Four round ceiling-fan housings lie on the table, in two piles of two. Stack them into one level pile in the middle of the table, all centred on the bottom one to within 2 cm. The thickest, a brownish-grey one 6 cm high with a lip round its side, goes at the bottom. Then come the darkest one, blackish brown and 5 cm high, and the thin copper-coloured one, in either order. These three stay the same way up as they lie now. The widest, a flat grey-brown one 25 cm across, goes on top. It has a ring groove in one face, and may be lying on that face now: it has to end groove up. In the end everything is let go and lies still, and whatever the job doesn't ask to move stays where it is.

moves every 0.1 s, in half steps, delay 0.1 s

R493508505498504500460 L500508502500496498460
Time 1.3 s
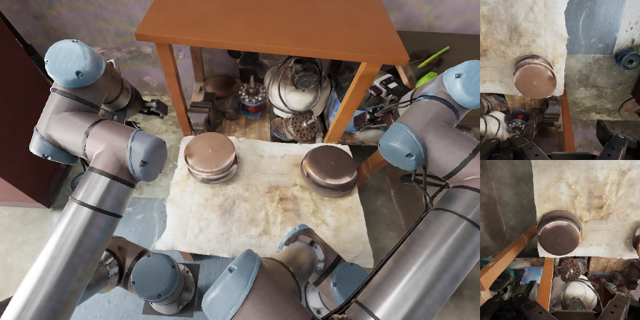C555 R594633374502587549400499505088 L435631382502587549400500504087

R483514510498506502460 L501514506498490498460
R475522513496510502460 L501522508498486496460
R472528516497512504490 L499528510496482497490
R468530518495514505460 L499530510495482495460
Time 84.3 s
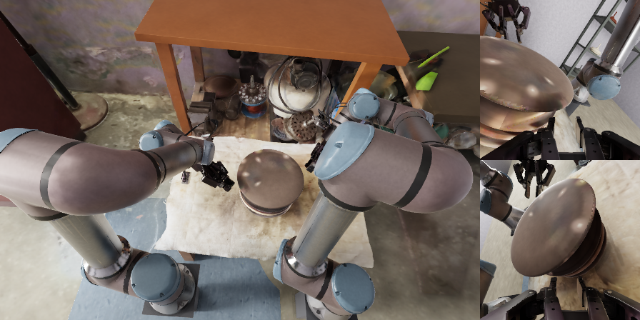C555 R565700381446570454512561578032 L494699361578535449470450419032

R495500505464526521500 L504496501509460444500
R495498505464526521500 L504496501498456454500
R495498505464528521500 L504498501485452462500
R496498502470522516500 L504498501481460474500
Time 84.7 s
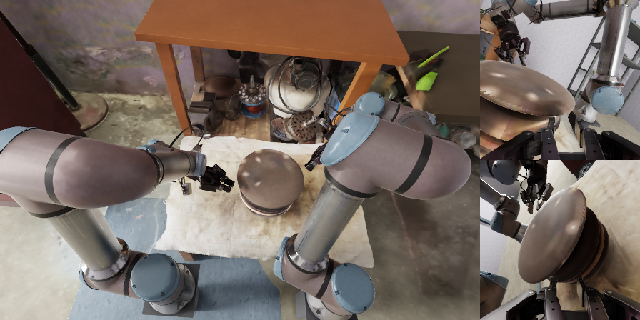C555 R565700382435558451515573567032 L495699361591517463472458413032

R496500502475518513500 L502500502480468482500
R496500502475518513500 L502500502474468485500
R494500503472520514500 L502500504470464484500
R495500505466524516500 L504500503463460482500
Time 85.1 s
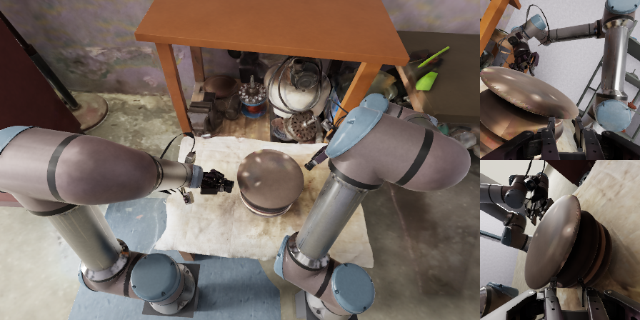C555 R564699382428548451515581557032 L495698361597505477482453414032

R493498505462526519500 L504500503459456481500
R493498505458528521500 L506500501456454483500
R493498505456528522500 L506500501454454486500
R493498505454530522500 L506500501452454490500
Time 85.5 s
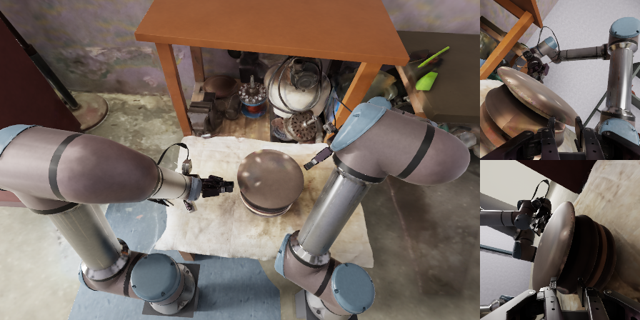C555 R564699382419535452514589543032 L496698362600495494492440420032

R493498505451530524500 L506502501451454492500
R491498505449532525500 L506504501449454496500
R491498505447532525500 L506506501448456501500
R491498505450528522500 L506506501452460504500
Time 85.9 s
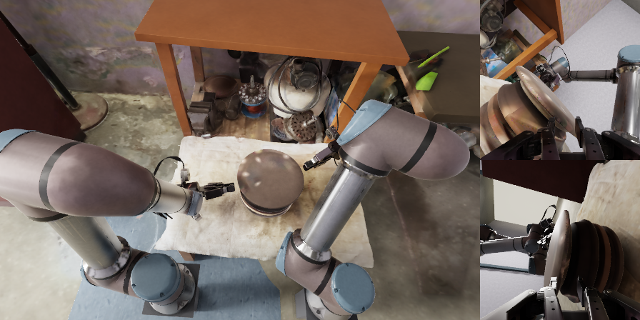C555 R563699383411518458509597523032 L497698362599492515504425434032

R491500505454526522500 L504506501459466507500
R494500503468518516500 L502506500441478499500
R496500502479512511500 L500504500424488488500
R498502500487506506500 L500504500406494476500
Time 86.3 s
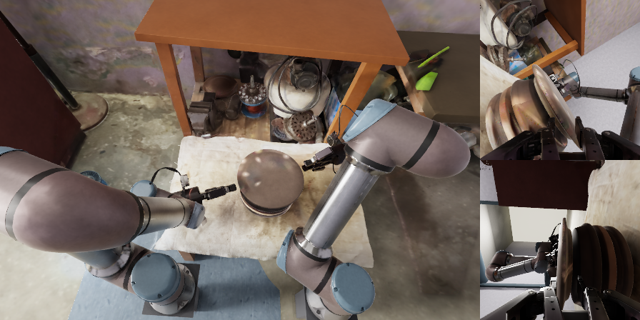C555 R562698384406503466502600504032 L498698362595498530513413452032

R498502500492504503500 L500502500395498469500
R494502499 L506500501416498474500
R490502497 L510500503441500481500
R485502496 L513500504466500488500
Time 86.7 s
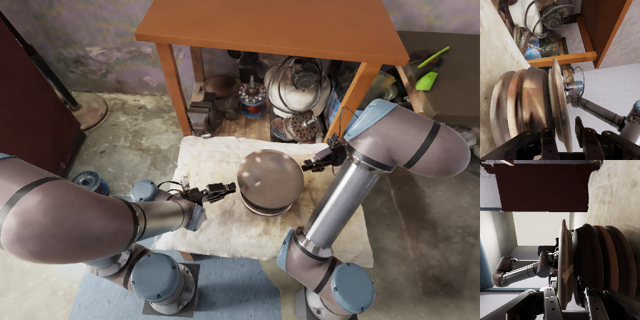C555 R562698384405500468500600500032 L498699362595500532504401489032

R485500494 L515498506483500494500
R485500494 L515498506492500497500
R485500496 L515498506
R485500496 L513498506
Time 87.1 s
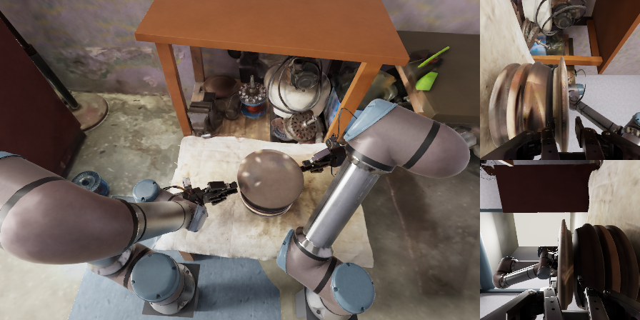C555 R560699383405499468500600500032 L499699362595500532500400500032

R487500496 L513498504
R487500496 L511498505
R490500497 L511498505
R490500497 L511498505
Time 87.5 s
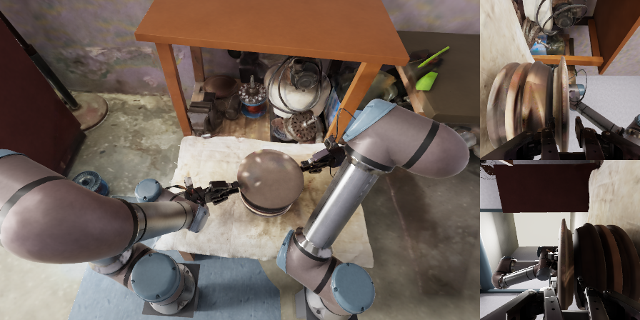C555 R559699383405499468500600499032 L500699363595500532500400500032

R492500497 L511498505
R492500497 L509498505
R492500497 L509500505
R490500497 L509500505
